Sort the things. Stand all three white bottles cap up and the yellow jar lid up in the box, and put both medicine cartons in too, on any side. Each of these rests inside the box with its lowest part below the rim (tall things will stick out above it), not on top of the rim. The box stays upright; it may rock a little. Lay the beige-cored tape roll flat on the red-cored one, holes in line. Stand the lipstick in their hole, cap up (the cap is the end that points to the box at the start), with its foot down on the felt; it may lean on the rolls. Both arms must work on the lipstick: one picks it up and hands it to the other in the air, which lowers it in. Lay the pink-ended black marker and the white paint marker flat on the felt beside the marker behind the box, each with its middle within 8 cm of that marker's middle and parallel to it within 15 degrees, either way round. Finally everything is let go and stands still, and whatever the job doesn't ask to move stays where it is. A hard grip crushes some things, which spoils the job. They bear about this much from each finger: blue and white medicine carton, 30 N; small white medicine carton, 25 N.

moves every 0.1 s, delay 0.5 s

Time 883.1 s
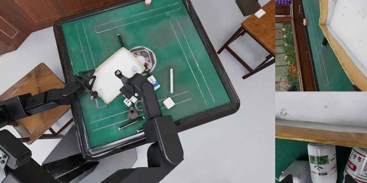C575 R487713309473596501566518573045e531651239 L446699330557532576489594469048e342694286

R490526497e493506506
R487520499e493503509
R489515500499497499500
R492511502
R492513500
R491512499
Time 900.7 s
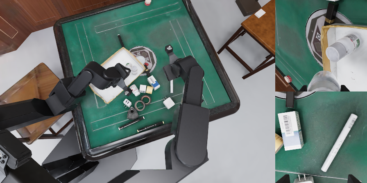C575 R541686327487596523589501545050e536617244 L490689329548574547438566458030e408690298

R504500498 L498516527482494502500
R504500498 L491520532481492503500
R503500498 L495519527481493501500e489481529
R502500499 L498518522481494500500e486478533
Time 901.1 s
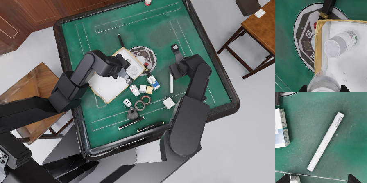C575 R547687329488596524590500544050e532618249 L491690337545583532442555440030e412686302

R502500499 L491520521487495505500
R502500499 L494517515488496503500
L500512508490497500500e493483519
L497509512492497501500e491482521
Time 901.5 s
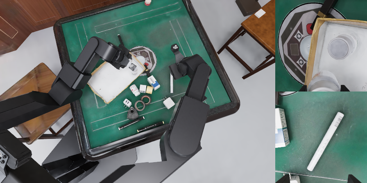C575 R547687328488596524590500544050e532618249 L492695345544588514447539425030e413681308

L492512514494498504500
L496512509492497502500
L498511506493498501500
L497509507495498501500e496485513
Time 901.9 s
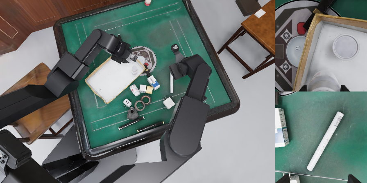C575 R547687328488596524590500544050e532618249 L492702349544590497452521415030e410674317

L495507509497498502500e494485514
L493505510499499502500
L497504507
L499505505
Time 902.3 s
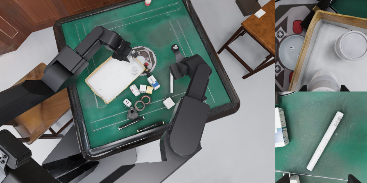C575 R548687328489596524590500544050e532618249 L491706352542590490453512413030e409670321

L499505505
L498502505
L498498506
L498497506e496493506
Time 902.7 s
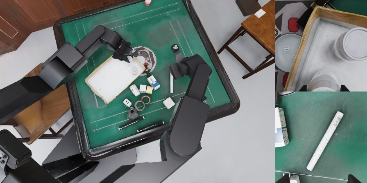C575 R548687328489596524590500544050e532618249 L491710353542590486454508411030e408666324

L498497506
L496497507
L497497507
L498497505
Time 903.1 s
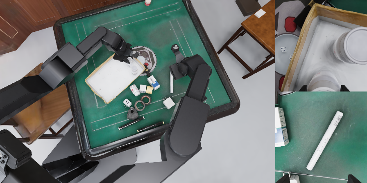C575 R548687328489596524590500544050e532618249 L491712352541590486454507411030e408665325

L498498503
hold
hold
hold
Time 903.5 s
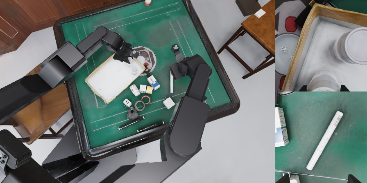C575 R548687328489596524590500544050e532618249 L491712353541590486454507411030e408664326

hold
L501502500
L500504500
L499505500500500501517
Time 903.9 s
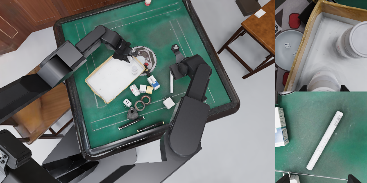C575 R548687328489596524590500544050e532618249 L491712354541590487455507411030e407664326

L499504499499500500517
L498504498499500501511
L498504497
L499497496499501500500
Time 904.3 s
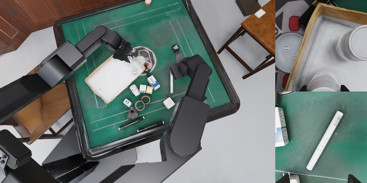C575 R548687328489596524590500544050e532618249 L491712354542590486455508411030e407664326

L499490494e495502500
L501484493
L500484494
L507481484499498500509
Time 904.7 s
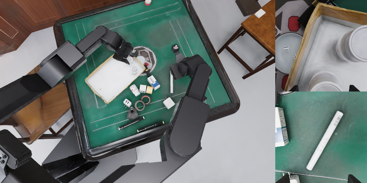C575 R548687328489596524590500544050e532618249 L491712354542590486455507411045e407664326

L510484475499495502509
L518491459498495502506
L523494450498496501500e507519482
L522494453499497501500e504512488
